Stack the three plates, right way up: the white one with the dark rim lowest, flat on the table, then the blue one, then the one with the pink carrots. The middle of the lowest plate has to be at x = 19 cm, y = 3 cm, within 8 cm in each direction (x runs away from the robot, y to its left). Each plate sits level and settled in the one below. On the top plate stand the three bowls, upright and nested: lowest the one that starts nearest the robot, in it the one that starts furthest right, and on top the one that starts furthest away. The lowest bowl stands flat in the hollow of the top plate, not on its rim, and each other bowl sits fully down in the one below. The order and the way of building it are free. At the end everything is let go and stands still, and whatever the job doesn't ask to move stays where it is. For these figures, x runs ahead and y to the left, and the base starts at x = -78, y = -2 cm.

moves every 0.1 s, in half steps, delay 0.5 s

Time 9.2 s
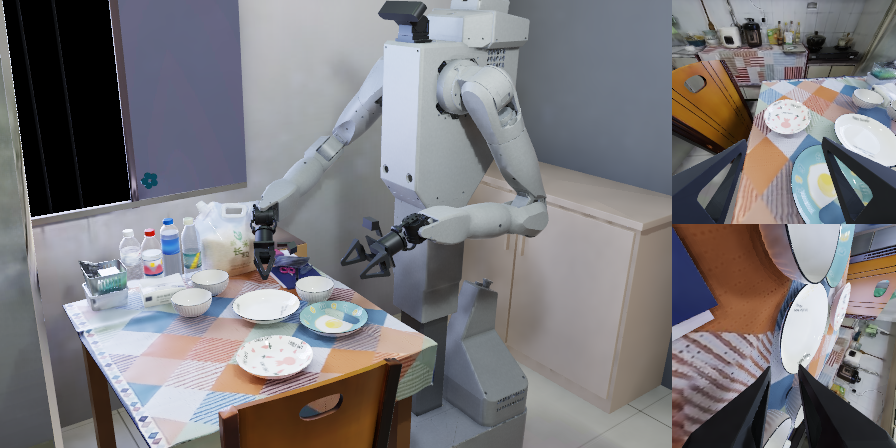C521 R445717707509566426508425434032e496653836 L510677633420535451448501586089e643669720 E500549

R511540467
R513542461
R506532464499500502491
R501524468499500502491
R498512477499500502484e491502480
R497508486500502500490e489498488
R494502494500502500483
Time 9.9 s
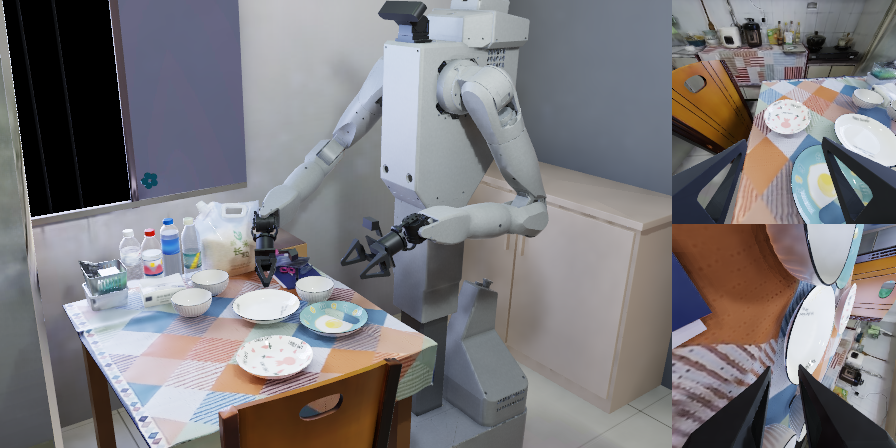C521 R447724703510567426508425434032e496656832 L510677633420535451448501586089e643669720 E500549

R493500500500502500489
R493502503
R497504505
R497504505
R497504505
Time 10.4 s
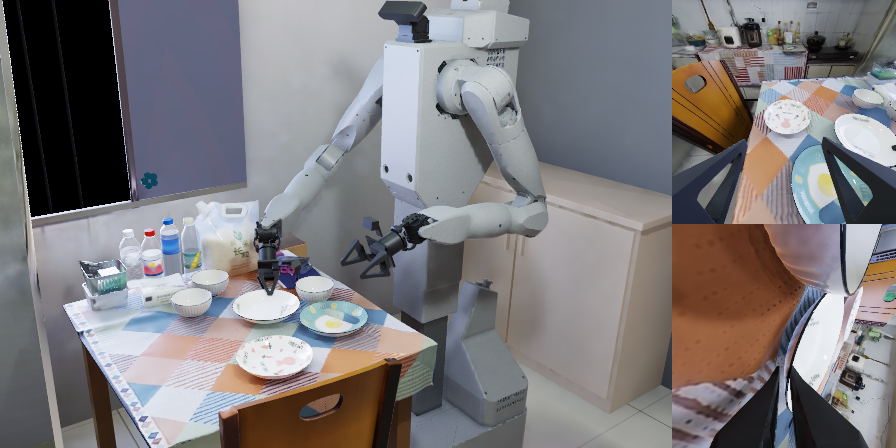C521 R449728697510566425508425435005e496658827 L510677633420535451448501586089e643669720 E500549

R498502503
R497502505
R498502503
R496502502
R496502502
R498502503
R498502503
R498502503
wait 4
R488492493497500501497
R481484486494500501497
R470474476491500499497
R465462466487500499497
R474446455489500495497
R485434448491500492497
R497438434489498491497e471492468
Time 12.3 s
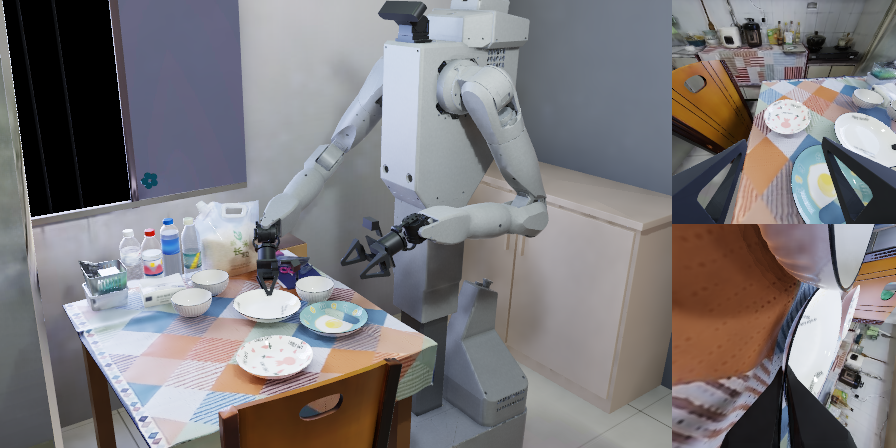C521 R447727697510566425508424435004e495658826 L510677633420535451448501586089e643669720 E500549

R501442423485496490497e470494458
R494454419485498490497
R492468419485500490497
R499476433485498490497
R510476443485496490497
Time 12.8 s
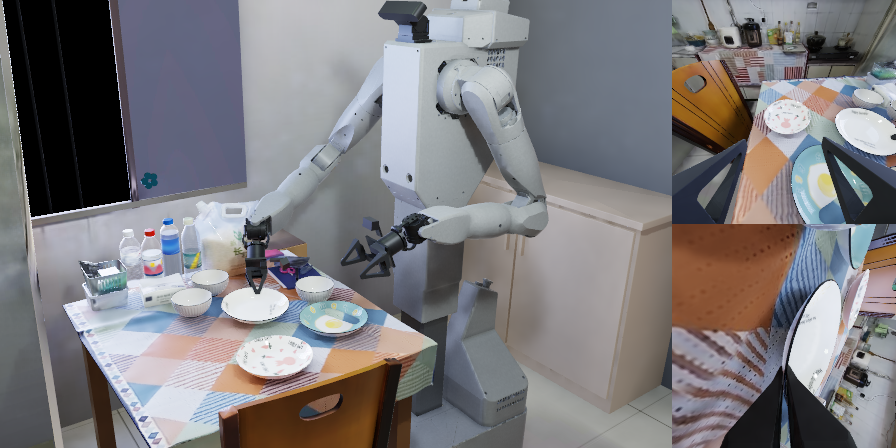C521 R439725695509569428507428431004e491657821 L510677633420535451448501586089e643669720 E500549

R513470456485496493497e487494483
R511466464485498493497e486492491
R509462468484498495497
R505464473486500496497
R509464470486500496497
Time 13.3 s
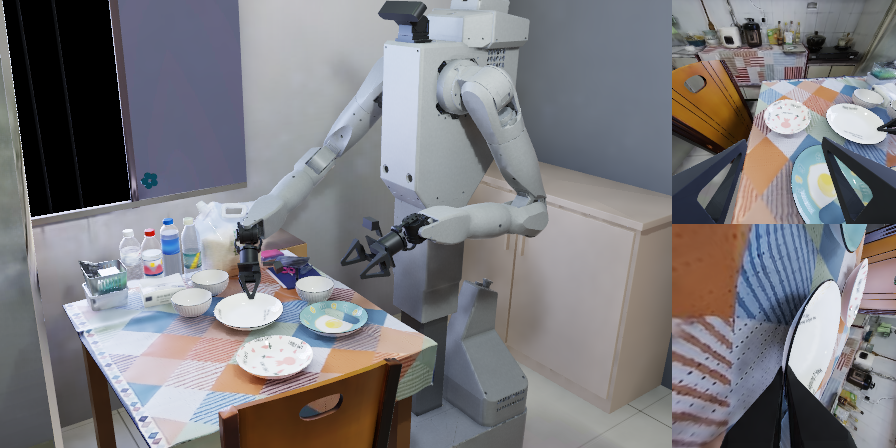C521 R436726686512569429505428431004e488657813 L510677633420535451448501586089e643669720 E500549

R512464470485498493497
R510468473487498494497
R504480482492500497497
R502488489
R502496497
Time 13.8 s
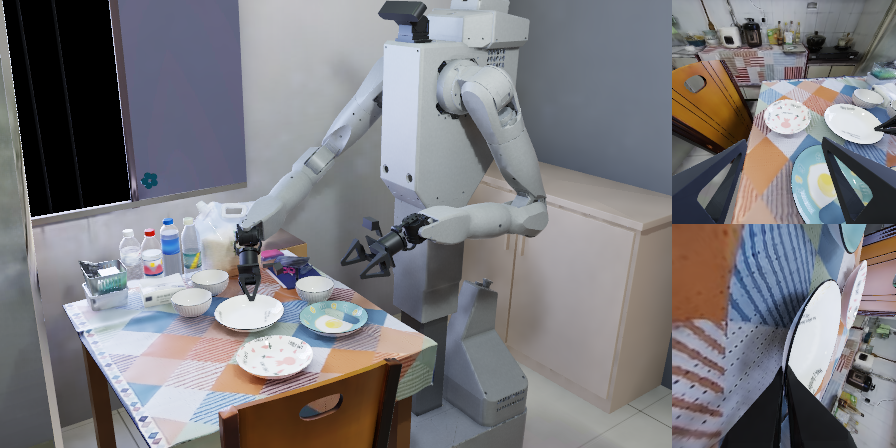C521 R437726685512568428505427432004e486657811 L510677633420535451448501586089e643669720 E500549

hold
hold
hold
hold
hold
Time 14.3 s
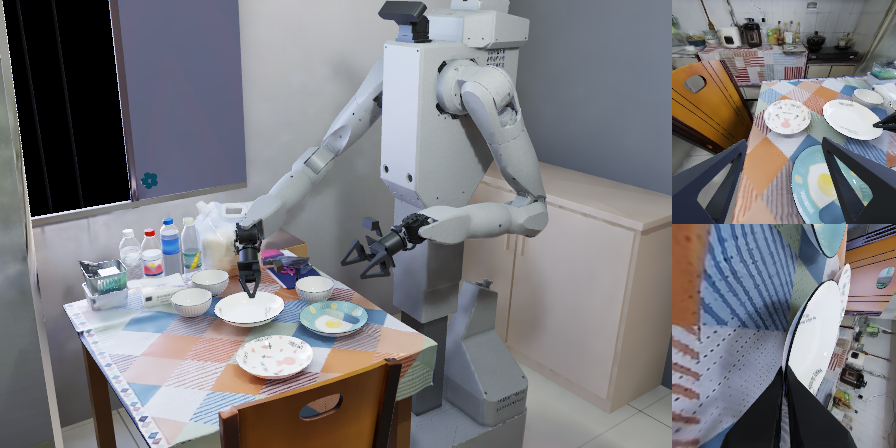C521 R437722681513564424503424436004e486657811 L510677633420535451448501586089e643669720 E500549

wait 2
R500510500
R500524500
R502532501
R504532500
R503520499e490494494
R501510498e485490498
R493500500502498501521
R490502505503500502521
R494504506503500502517
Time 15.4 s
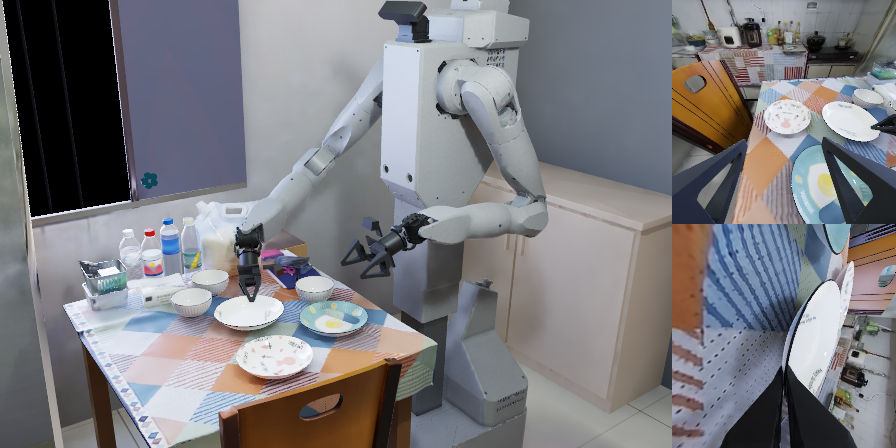C521 R438727682513564424502423436004e487657810 L510677633420535451448501586089e643669720 E500549

R500516512506498501500
R503518514508498503500
R503520514508500503500
R500514512
R501512510
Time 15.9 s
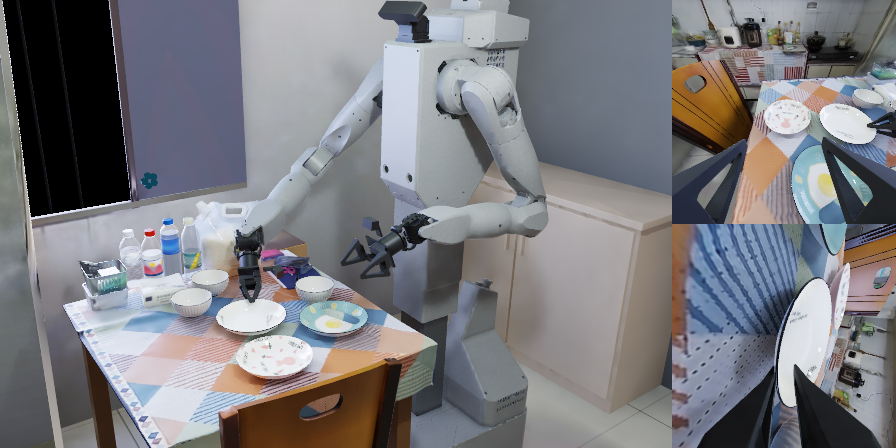C521 R438725679514561422502421438022e485656809 L510677633420535451448501586089e643669720 E500549

R500508507
R500504504
hold
hold
hold
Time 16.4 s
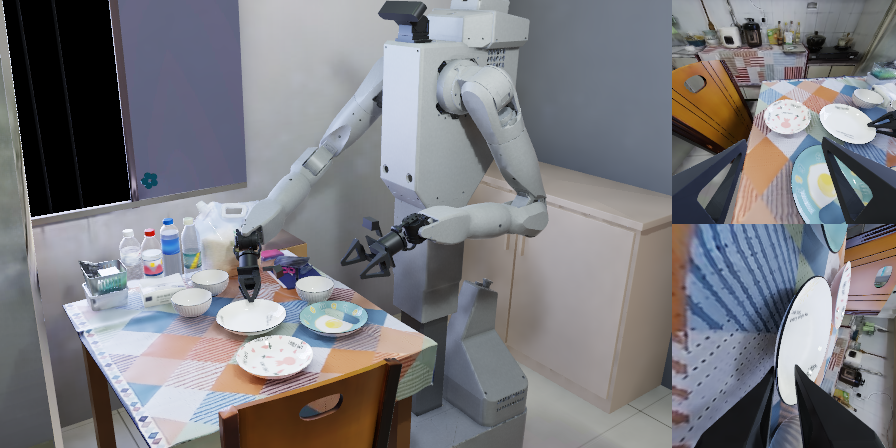C521 R437726680513562423503422438023e485656809 L510677633420535451448501586089e643669720 E500549

R498490515 L503506507493506496500
R495476530 L507514511488512493500
R492446550500500500506 L514528523477522483492
R490424565502502501506 L523544531468530475492
R497388557502504504511 L524550537465534473487
R500424533501504503509 L521536523474524481492
R510410522499502502506 L520536524472526480500
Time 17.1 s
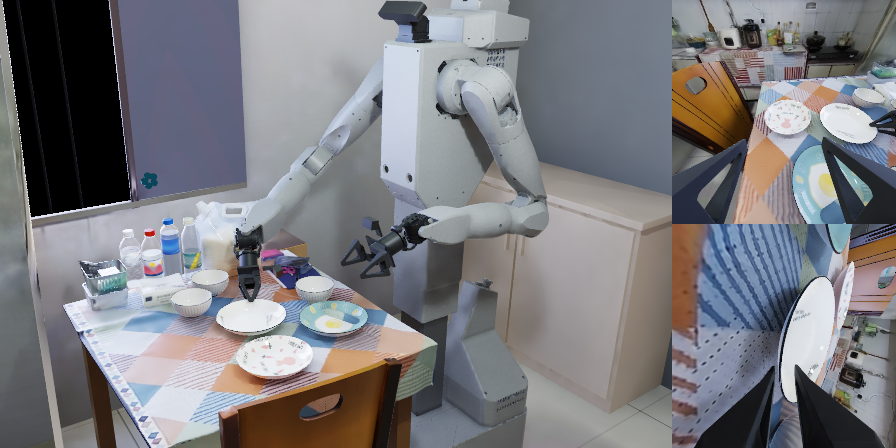C521 R437724682513563423504423437023e484655813 L510677633419534453451505587089e647668716 E500549

R511448512e490476531 L513524520480520487500
R523422524499500502508 L517534529474526481493
R504452524501502503507 L517528515481518486493
R517426534499500502505 L519538531472528480500
R519432545502504501506 L524546534462536474492
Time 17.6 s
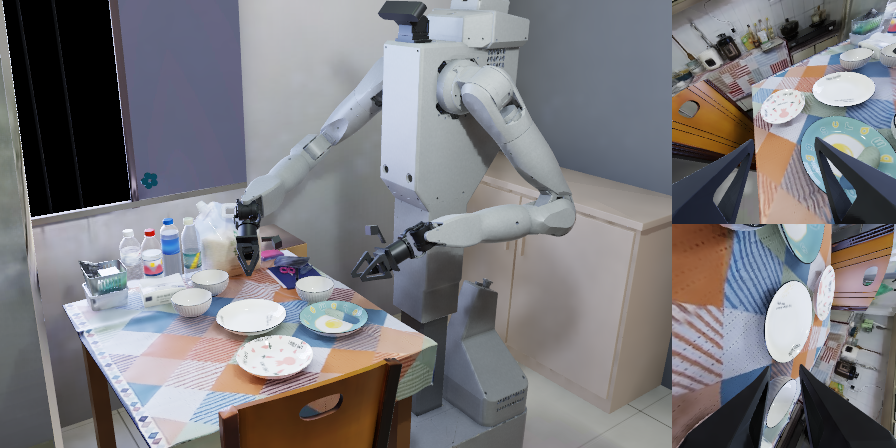C521 R434704693508565424503424435035e482647828 L514686640416538462474534590072e660662702 E500549

R533434561502502501506 L531558545455544467492
R526472564503502502507 L536562541453544466488
R524498563 L533558542452546467493
R533524568502502501508 L531558541452546467488
R542538576502504501506 L528554534452544467492
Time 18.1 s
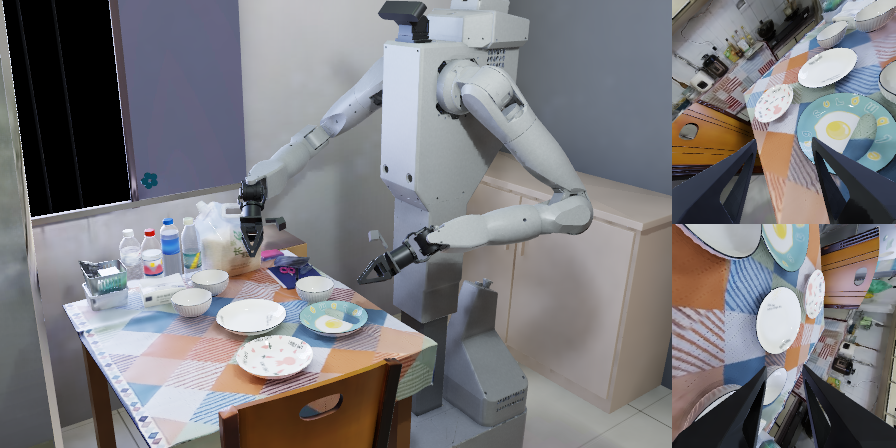C521 R439687699508565424503424435044e481640838 L517693647414543471500556583062e668656689 E500549

R535556572504504500507 L523544524458538473490
R526562556504502500505 L518536521464532478495
R517548530500502500505 L514530516471524482494
R512532515 L509522513478518486500
R504514505 L504514505484514492500
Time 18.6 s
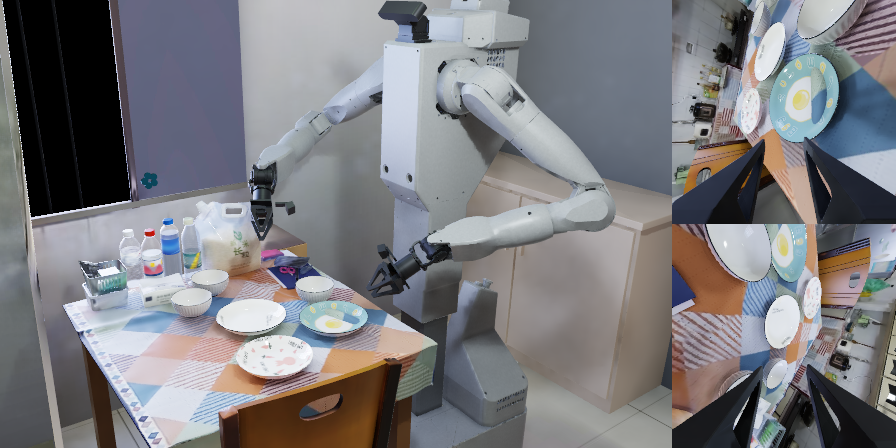C521 R445685714504565424503424435054e484631852 L525708660420558484545576546041e673647668 E500549

L503510502487510494500
L503506499493506496500
hold
hold
hold
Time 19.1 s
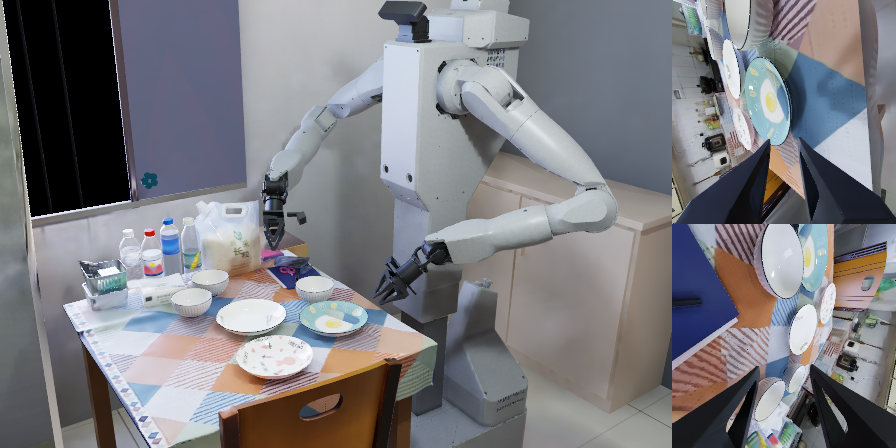C521 R451697722503567426502426433059e488628859 L529715666426565486563576518032e671643656 E500549

hold
L488514493
L476528490
L465538485
L457538490
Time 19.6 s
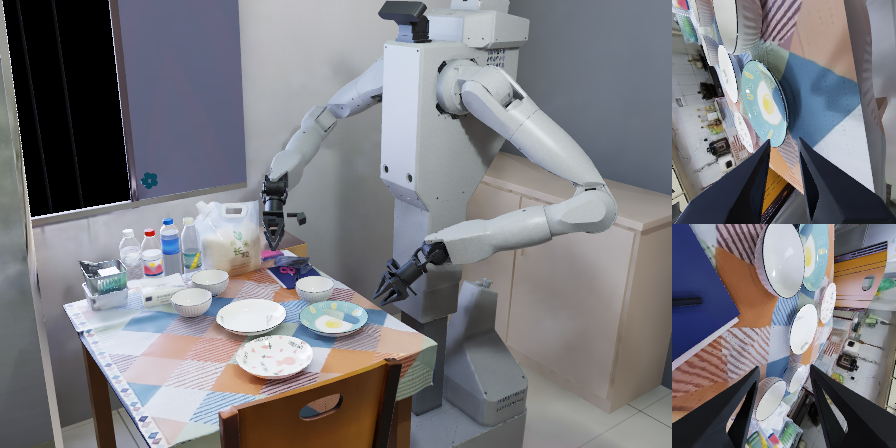C521 R450696722503567426502426433059e488628859 L529716665426566486565575514032e669644655 E500549

L458532492500498500491
L465526492500498500491
L473514497501498503484
L482510498501500503490
L492506502500500500482
L496502502500500500489
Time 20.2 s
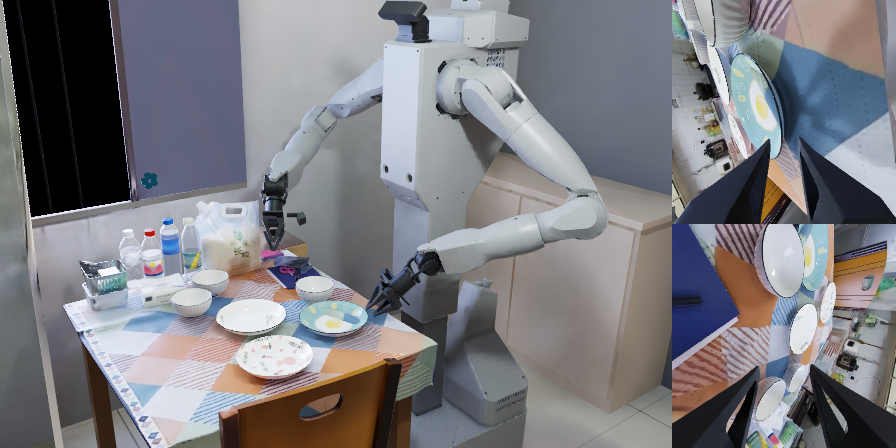C521 R450696722503567426502426433059e488628859 L523725662427567485566574514028e664649656 E500549

hold
hold
hold
hold
hold
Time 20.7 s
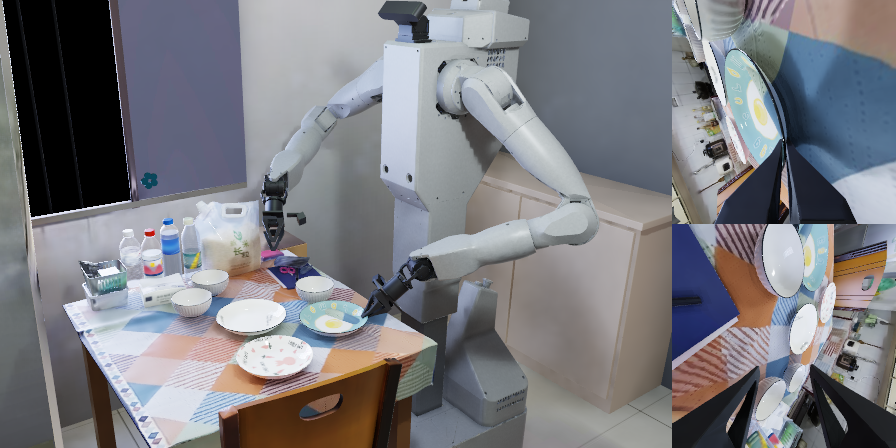C521 R450696722503567426502426433059e488628859 L519727662427566485565575514004e660653658 E500549

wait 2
L502484497499502502497
L503466492499502506497
L505448489497502508497
L501430487497502512497
L486418489497508512497
L473414490495512511497
L439418488496520507497
L441436489497516508497
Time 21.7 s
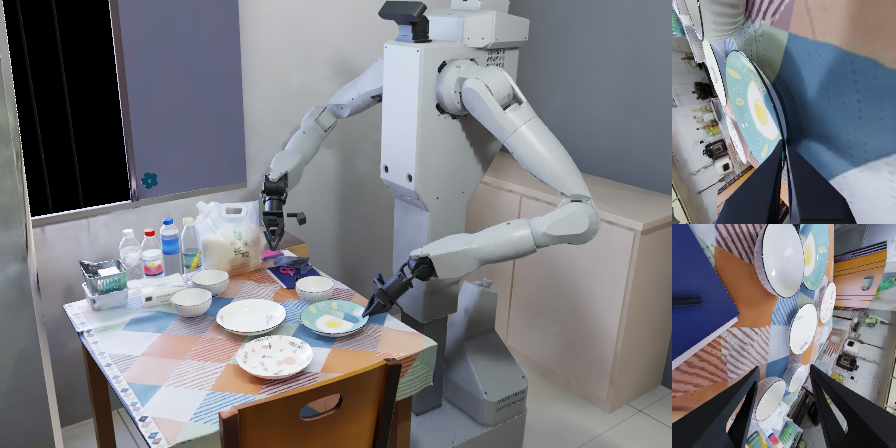C521 R450696722503567426502426433059e488628859 L521725662427567485566574515004e661651656 E500549

L417432481496516510497
L436444486496512510497
L422454489497514508497
L435462487499510509497
L420466488500512507497
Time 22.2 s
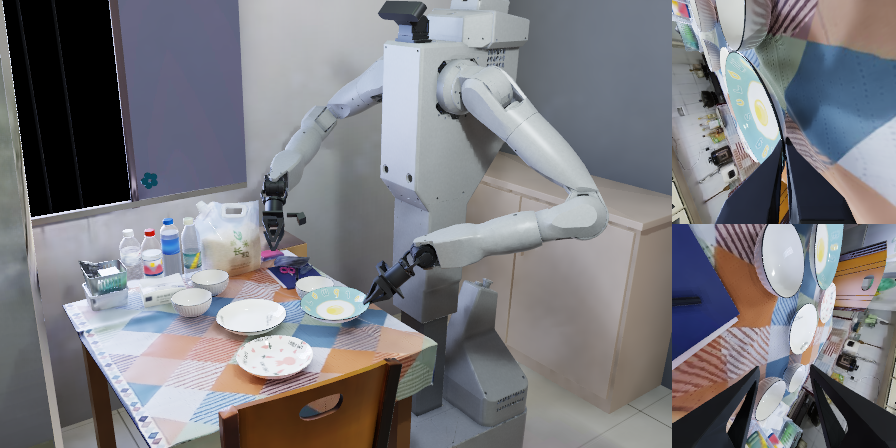C521 R450696722503567426502426433059e488628859 L517714660426567494566574507004e661648650 E500549

L436464488499510509497
L430468487497510508497
L426468489499510509497
L419474489500512507497
L414468486499510509497
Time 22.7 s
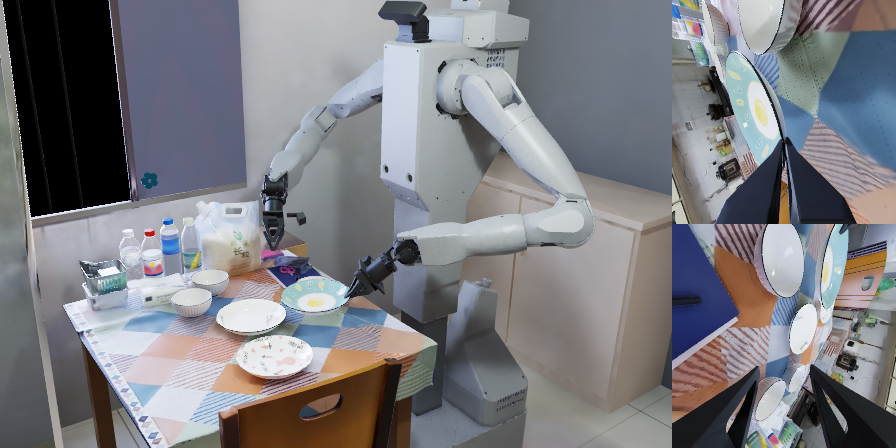C521 R450696722503567426502426433059e488628859 L504709658426567501567574500004e650652645 E500549

L401472485499514509497
L420474488499510509497
L410474486499512509497
L432472492500510507497
L416484487500514507497
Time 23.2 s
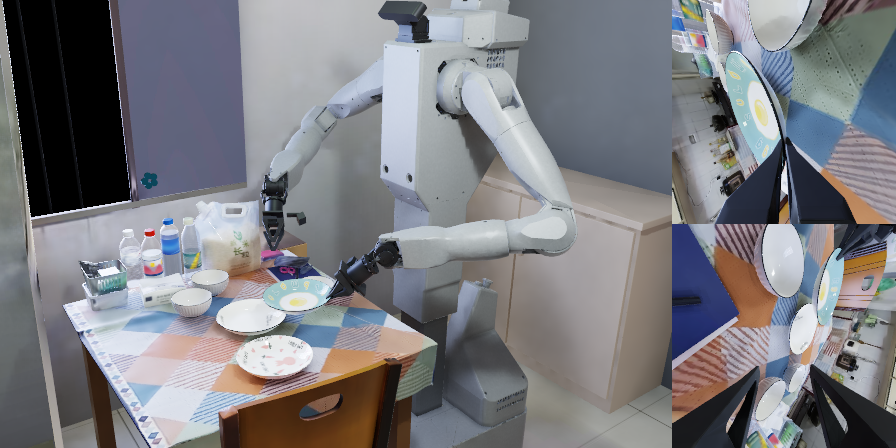C521 R450696722503567426502426433059e488628859 L491709657427568508567574493004e638656643 E500549

L398490486502516508497
L400502487502518508497
L413500488502514508497
L442494494501510510497
L464496494500504507497
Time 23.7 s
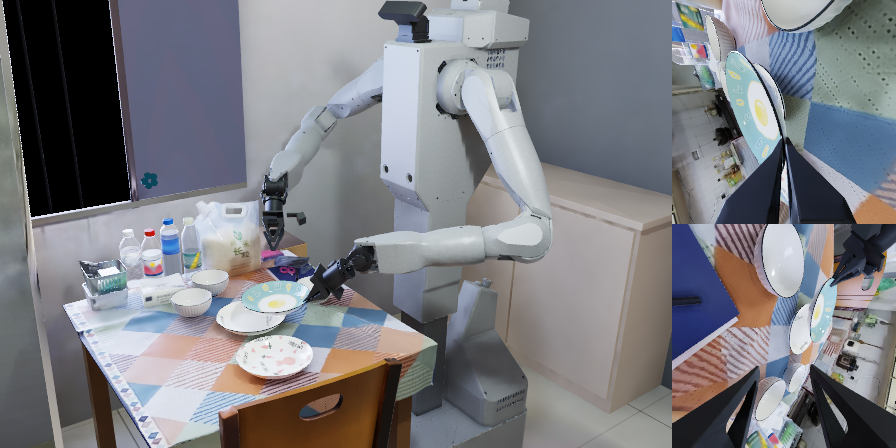C521 R450696722503567426502426433059e488628859 L476711655428568515567573486004e621660642 E500549

L478486498500502507497
L484480499501502506497
L483472501502500508497
L482470498502500508497
L484472499502500508497
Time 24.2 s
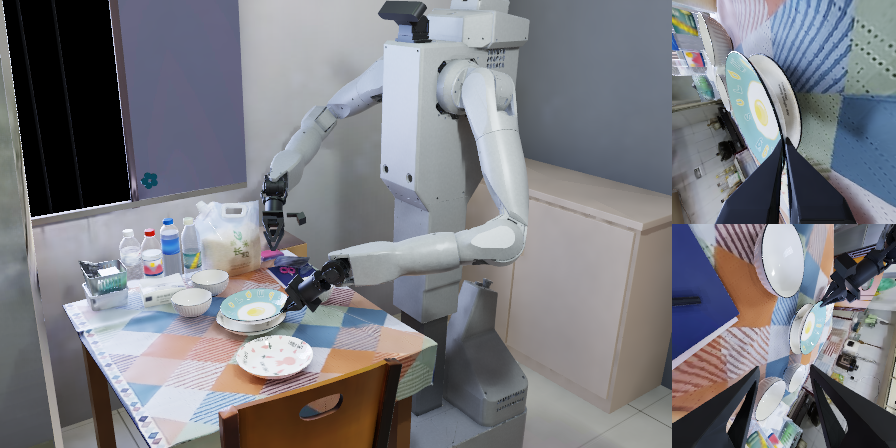C521 R450696722503567426502426433059e488628859 L462717652431568523565573479004e607662642 E500549

L484472499502500508497
L484476499502500508497
L490484501
L497494501
hold
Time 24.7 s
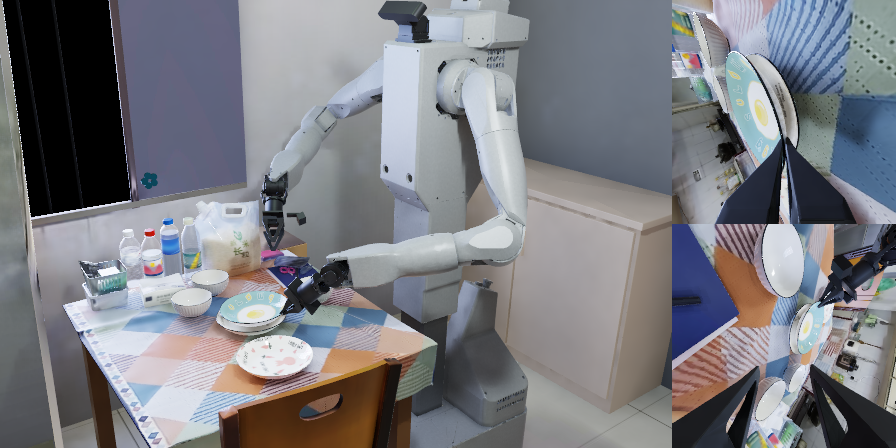C521 R450696722503567426502426433059e488628859 L462719653431569524565573478004e606662642 E500549

hold
hold
L503514502498500499497
L504528505
L505540503497500498497
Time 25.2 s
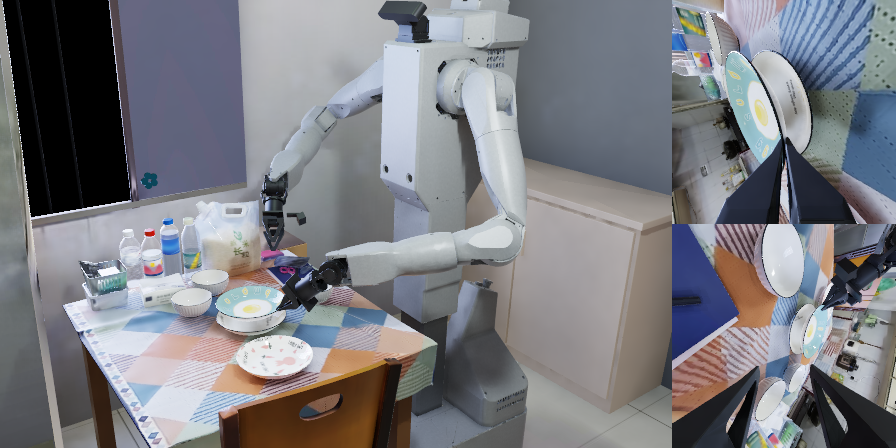C521 R450696722503567426502426433059e488628859 L460715652429566524562575479004e606662642 E500549

L505544503
L503536502
L500528500
L500520500
L500514500
L502508501498500499514
L500506500498500499510
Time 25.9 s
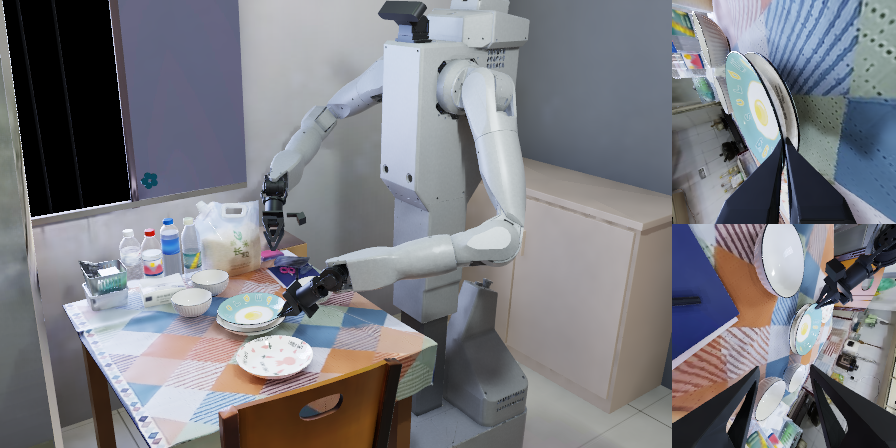C521 R450696722503567426502426433059e488628859 L460722653429567523563575477004e605663644 E500549

L503508499497500498508
L507514497
L507512500
L507512500
L508512498
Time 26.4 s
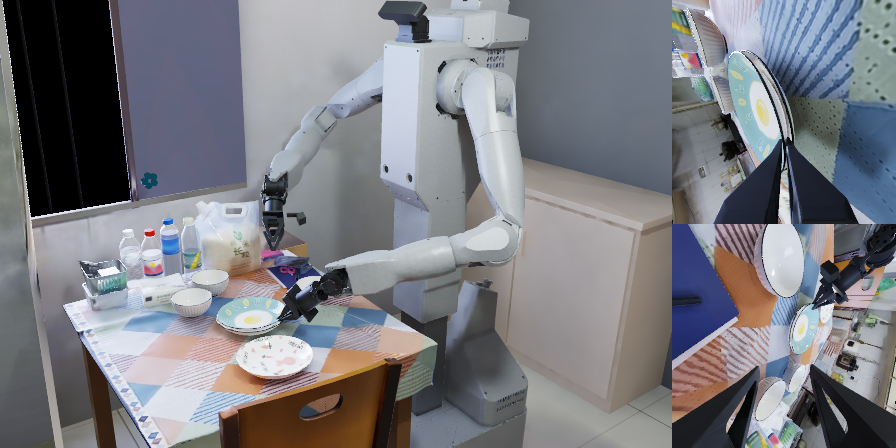C521 R450696722503567426502426433059e488628859 L459723653428565523561576478009e605663645 E500549

L507510497
L504508498
L504506498
L503504499
L503504499
L503504499
hold
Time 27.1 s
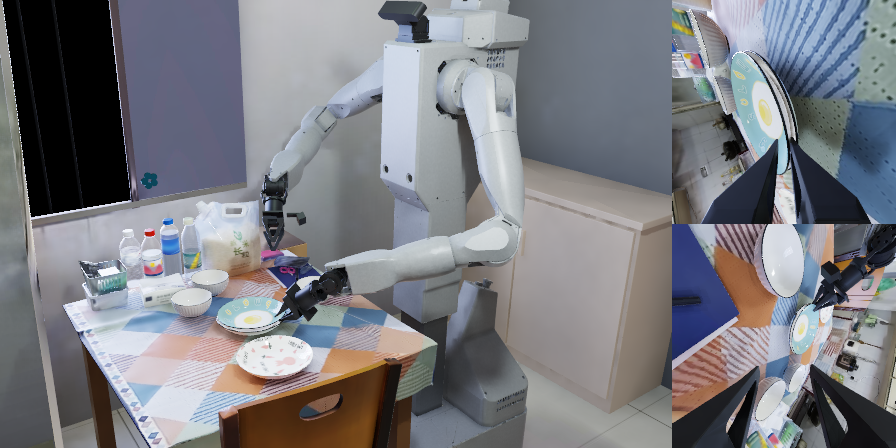C521 R450696722503567426502426433059e488628859 L459723653428565523561576478014e605663644 E500549

L514490497
L528478494
L546464484502498501500
L556454471502494501500
L548460461502494501500
L538474462500496500500
L538482443501494498506
L543484428503492499506
L548486412502492501506
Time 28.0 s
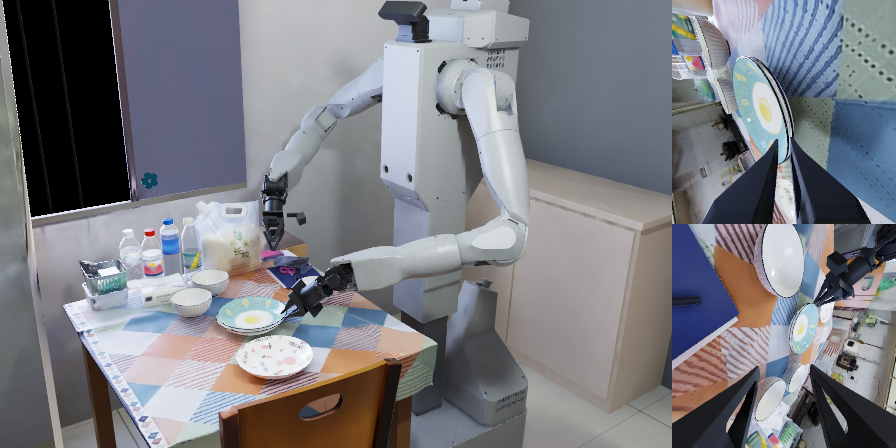C521 R450696722503567426502426433059e488628859 L466718651428566522562575478014e611661642 E500549

L551494407500492500500
L544500426
L536504442501496498500
L534502441503494499500
L536502440503494499500
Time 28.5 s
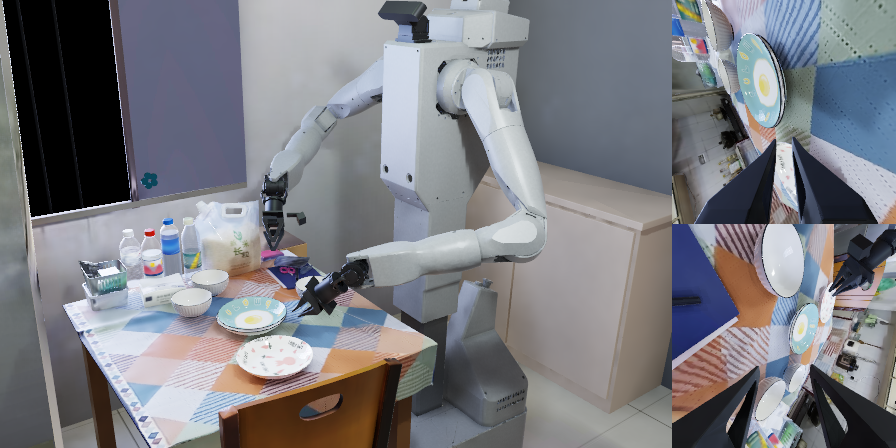C521 R450696722503567426502426433059e488628859 L474712639427566519563575482019e620657637 E500549

L544508422503494499507
L552514405500492500507
L547520414500492500506
L539524435501494498500
L524518461
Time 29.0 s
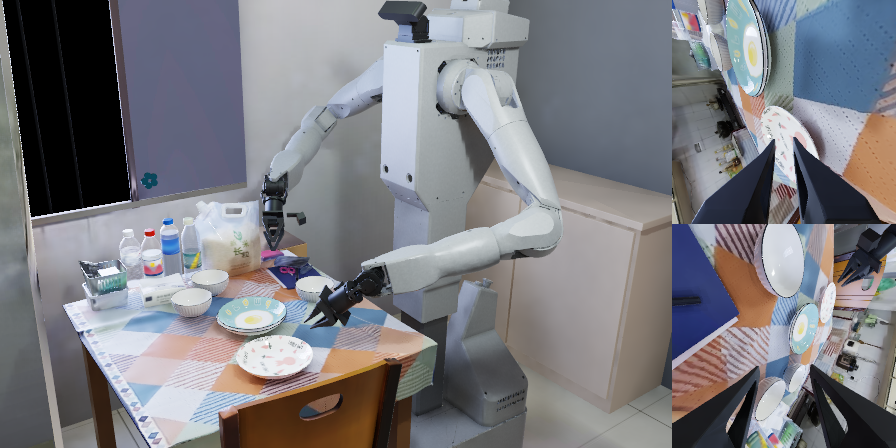C521 R450696722503567426502426433059e488628859 L483712622427566516565575486021e628651631 E500549

L513512480502496501500
L505504492
hold
L498496499
L498496499
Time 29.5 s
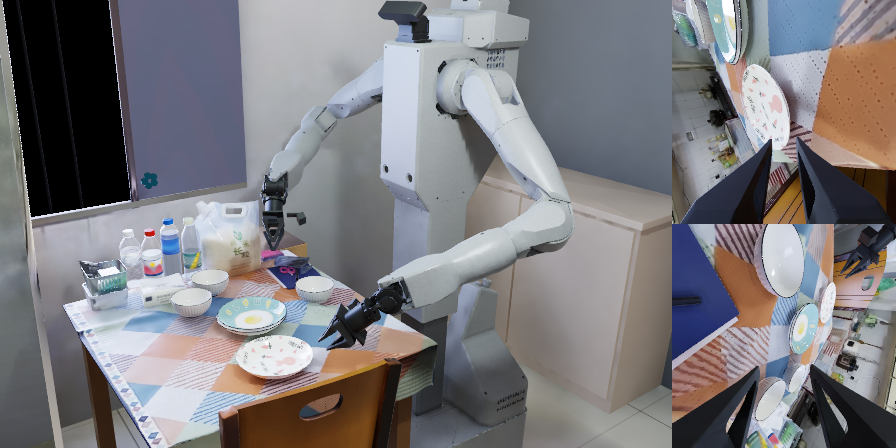C521 R450696722503567426502426433059e488628859 L493716603427567511566574489029e632647628 E500549

hold
hold
hold
hold
L486510500
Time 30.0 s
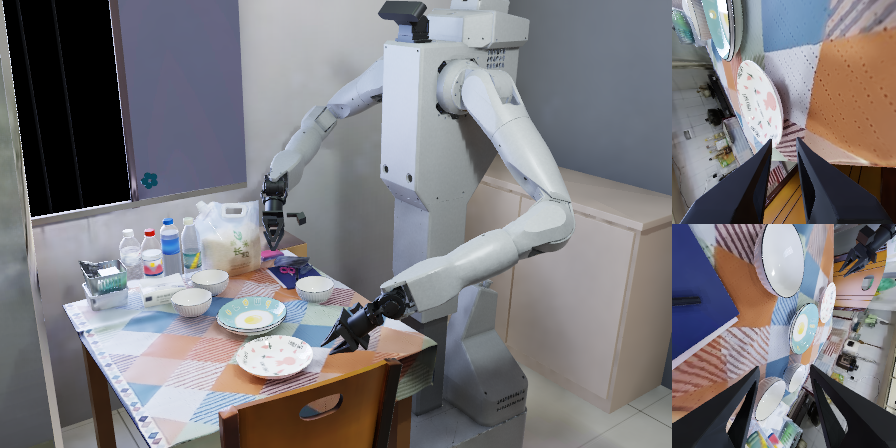C521 R450696722503567426502426433059e488628859 L494717602427567511566574489029e632647628 E500549

L469520500
L454526502
L446526506502502501500
L452522505502502501495
L461520502502502501495
L473512502499500502485
L483510501499500502489
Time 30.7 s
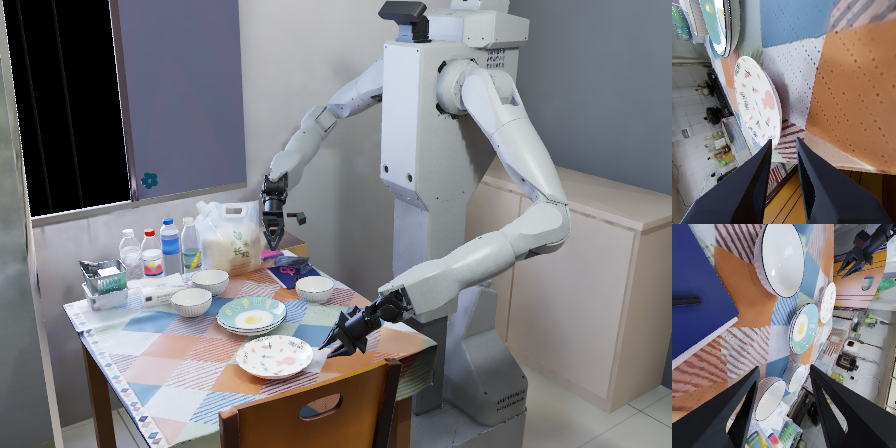C521 R450696722503567426502426433059e488628859 L490721602427567511566574491029e628649630 E500549

L490504501500500500482
L497502498498500499489
L495496497
L497496498
L497498498
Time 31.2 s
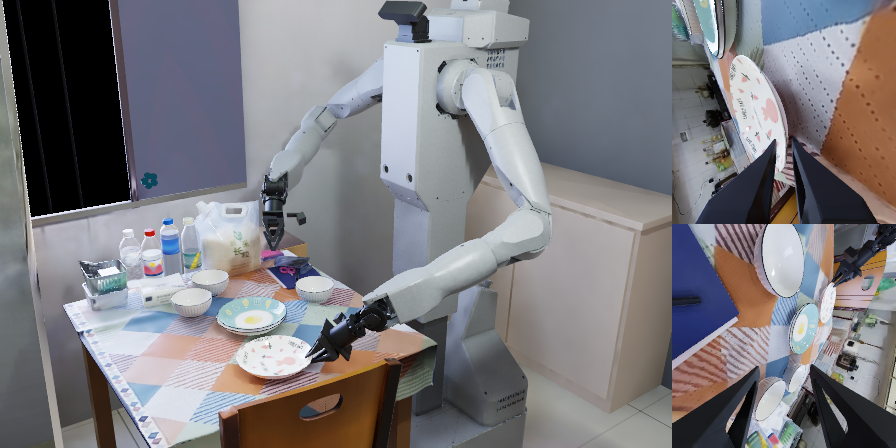C521 R450696722503567426502426433059e488628859 L482725604426566513565575491011e619653632 E500549

L497496498
L496496500
L497498501
hold
L498480499501500503497
L498462499500500507497
L500434500501502510497
L497406498503502514497
L488398504503504511497
L482404514500506507497
L470440552501508503497
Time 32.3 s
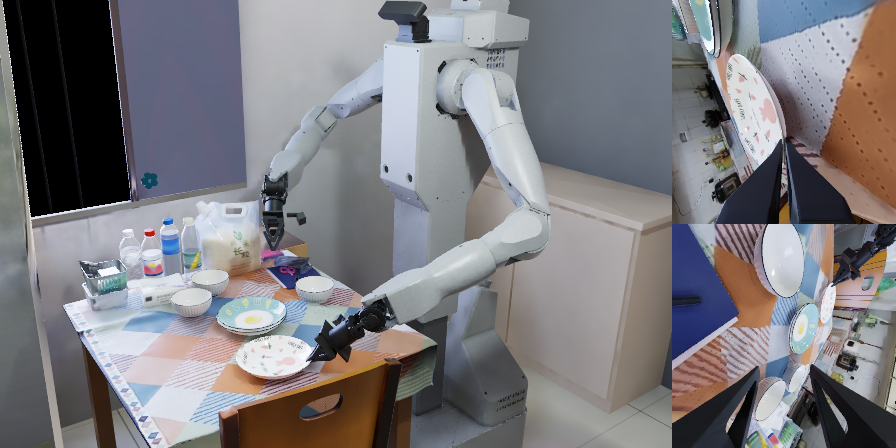C521 R450696722503567426502426433059e488628859 L483726604427567512566574490004e620653631 E500549

L456462581502508504497
L440476614504510505497
L433480633502512504497
L429478635501512506497
L425470630503510507497
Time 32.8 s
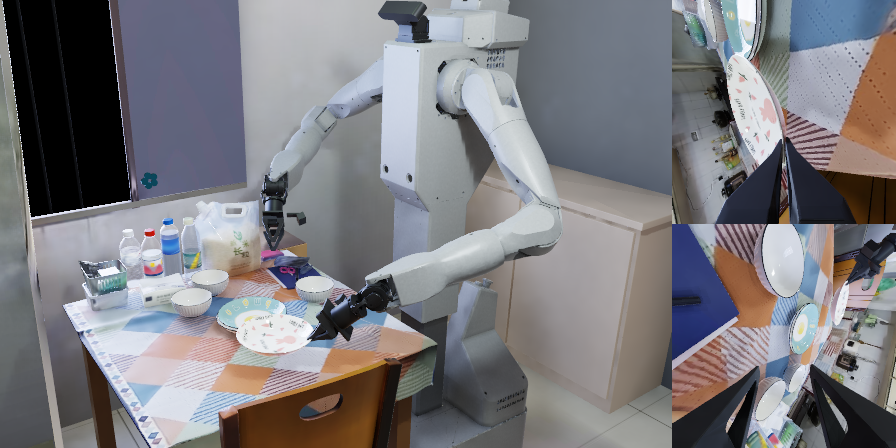C521 R450696722503567426502426433059e488628859 L483710605426565514564576488004e624650629 E500549

L430472615503508507497
L436476606501508506497
L451494582501508506497
L462508561502508504497
L474510533502504504497
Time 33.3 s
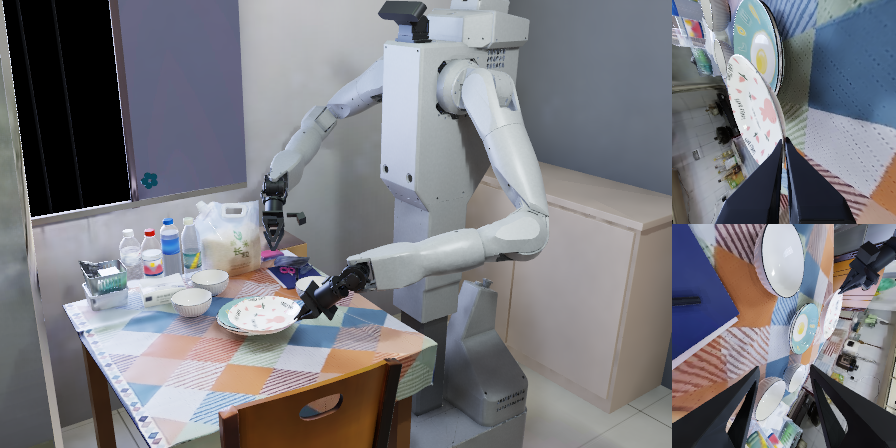C521 R450696722503567426502426433059e488628859 L472710632429568520565574483004e617656634 E500549

L483508515
L487494506501502506497
L487486501501502506497
L488482504501502506497
L488480504503500507497
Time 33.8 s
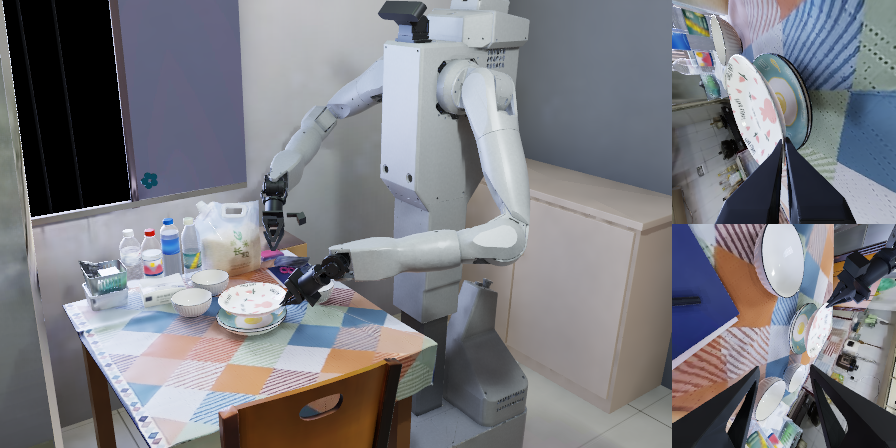C521 R450696722503567426502426433059e488628859 L462713653431568524565573480004e608662642 E500549

L490480505503500507497
L490482505503500507497
L492486505
L496492502
L499496502
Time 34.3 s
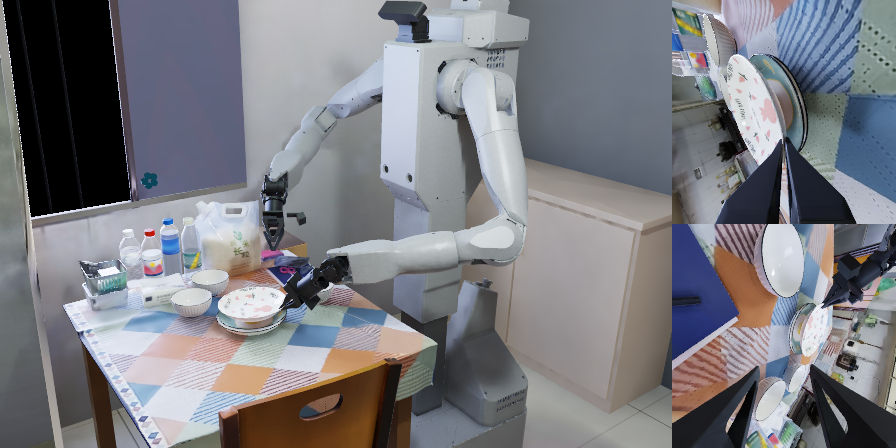C521 R450696722503567426502426433059e488628859 L461715653431568524565573479004e607662643 E500549

hold
hold
hold
hold
hold
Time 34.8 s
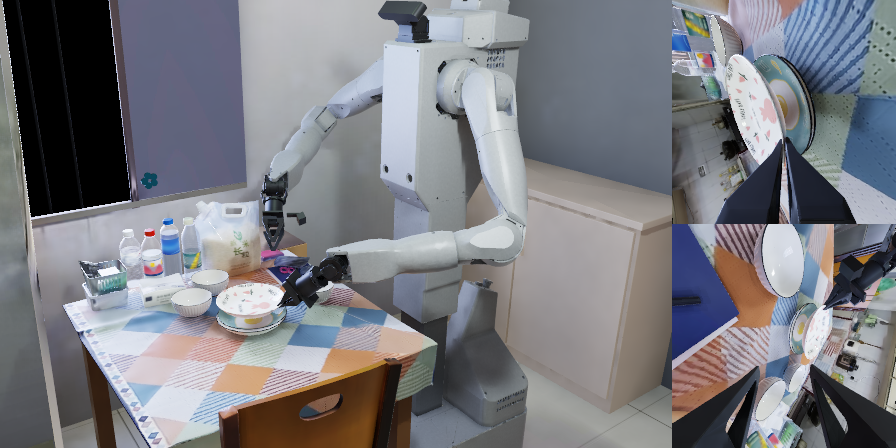C521 R450696722503567426502426433059e488628859 L460713653429566525563575480004e606662643 E500549

L502514501498500499497
L501528503497502498497
L503540502
L505544503499500494497
L500530500
L498524499
L499520502
L500516500
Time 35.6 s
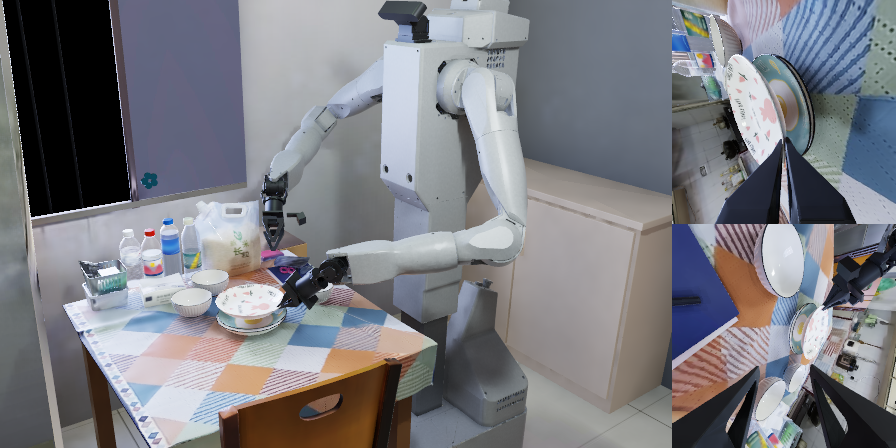C521 R450696722503567426502426433059e488628859 L460716654429566525563575479004e606663643 E500549

L498508499498500499514
L498504499498500499510
L501504498497500498508
L504510498
L506510499
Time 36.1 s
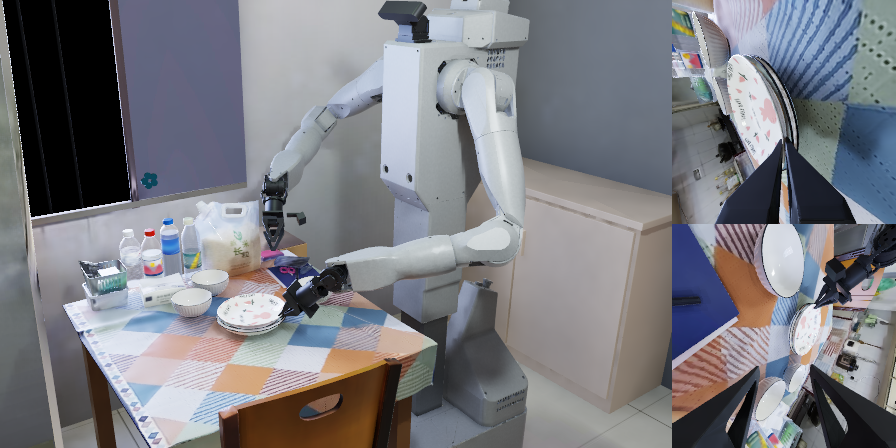C521 R450696722503567426502426433059e488628859 L460722654430567524564574480004e605664645 E500549

L506512499
L506512499
L506510499
L505508496
L504506498
